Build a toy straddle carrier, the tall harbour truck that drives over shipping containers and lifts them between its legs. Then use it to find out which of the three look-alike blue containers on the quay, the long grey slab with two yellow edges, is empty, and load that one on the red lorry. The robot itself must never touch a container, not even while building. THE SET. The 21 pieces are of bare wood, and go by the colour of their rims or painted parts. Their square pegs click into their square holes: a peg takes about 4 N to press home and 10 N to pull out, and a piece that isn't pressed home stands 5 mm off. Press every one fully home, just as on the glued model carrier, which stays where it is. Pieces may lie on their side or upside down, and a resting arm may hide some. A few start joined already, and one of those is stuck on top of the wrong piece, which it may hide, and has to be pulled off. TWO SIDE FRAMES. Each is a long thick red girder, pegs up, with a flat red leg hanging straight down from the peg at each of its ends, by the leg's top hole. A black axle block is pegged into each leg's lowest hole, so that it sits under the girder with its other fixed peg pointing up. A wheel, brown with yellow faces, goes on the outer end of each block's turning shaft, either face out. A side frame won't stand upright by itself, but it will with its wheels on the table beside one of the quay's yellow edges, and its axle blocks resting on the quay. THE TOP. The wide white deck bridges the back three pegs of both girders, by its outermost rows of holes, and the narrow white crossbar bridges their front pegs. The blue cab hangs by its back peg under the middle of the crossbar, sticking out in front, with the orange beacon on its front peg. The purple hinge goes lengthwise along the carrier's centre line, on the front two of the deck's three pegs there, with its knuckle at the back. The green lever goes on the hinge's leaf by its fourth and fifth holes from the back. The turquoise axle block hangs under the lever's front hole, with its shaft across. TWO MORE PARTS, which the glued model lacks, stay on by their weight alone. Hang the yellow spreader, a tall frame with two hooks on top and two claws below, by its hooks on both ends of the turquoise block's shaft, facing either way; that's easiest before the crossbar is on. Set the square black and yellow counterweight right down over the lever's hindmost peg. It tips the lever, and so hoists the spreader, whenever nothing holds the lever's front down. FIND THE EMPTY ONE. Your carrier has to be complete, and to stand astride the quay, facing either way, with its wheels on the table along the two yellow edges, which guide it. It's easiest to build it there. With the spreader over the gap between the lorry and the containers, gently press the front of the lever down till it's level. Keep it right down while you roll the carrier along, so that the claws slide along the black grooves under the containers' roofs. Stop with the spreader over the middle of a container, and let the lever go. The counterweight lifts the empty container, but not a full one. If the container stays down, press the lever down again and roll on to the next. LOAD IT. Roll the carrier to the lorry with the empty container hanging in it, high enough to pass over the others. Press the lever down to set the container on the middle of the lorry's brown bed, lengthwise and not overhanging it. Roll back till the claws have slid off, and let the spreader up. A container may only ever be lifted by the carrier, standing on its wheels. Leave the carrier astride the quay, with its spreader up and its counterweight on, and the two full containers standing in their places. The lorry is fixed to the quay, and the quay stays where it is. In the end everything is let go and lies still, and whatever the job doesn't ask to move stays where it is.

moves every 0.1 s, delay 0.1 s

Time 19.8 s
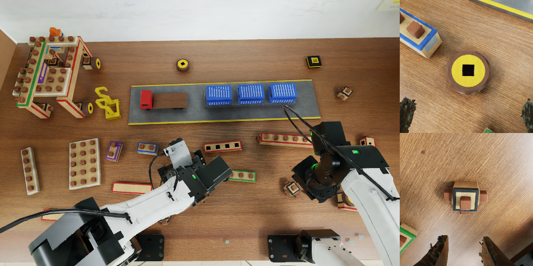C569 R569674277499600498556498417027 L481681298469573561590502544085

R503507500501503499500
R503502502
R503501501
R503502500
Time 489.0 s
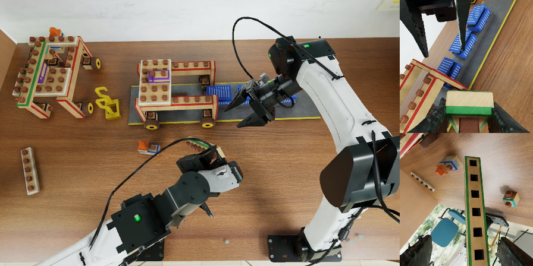C569 R520646317427565479563551442053 L508641291548550572545556431031

R503501500 L492521486485504525490
L492520486486504523490
L492520486486504523490
L492520486486504522490
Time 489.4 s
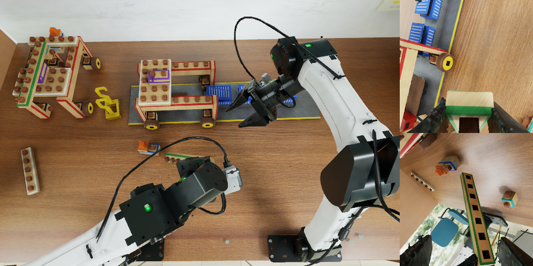C569 R520646317427565479563551442053 L503649285530576557525552418031

L492520487486504522490
L491522486485504523490
L490524485484504524490
L490526484484504526490
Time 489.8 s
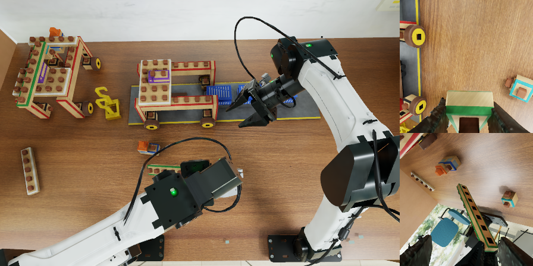C569 R521646317427565479563551442053 L499655281508591540509540409031

L489527483483504527490
L488526484483503527490
L489525485484503525490
L489524486486503523490
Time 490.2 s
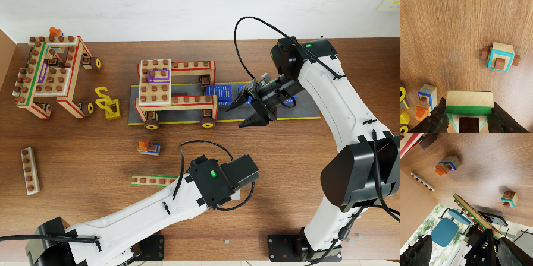C569 R521646317427565479563551442053 L495663276480596521497521402031

L489523487487503522490
L489524488489503519490
L490525489490502518490
L489527489492502513490
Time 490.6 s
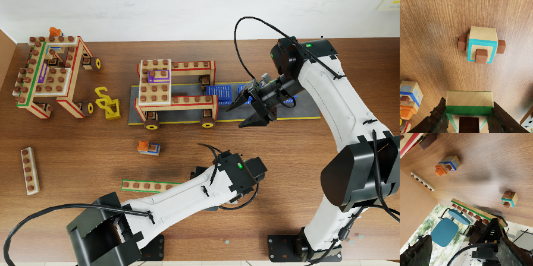C569 R521646317427565479563551442053 L492671273459591508493506400031

L487529490494502510490
L491519493497502506490
L491510494498502505490
L493505495499501504490
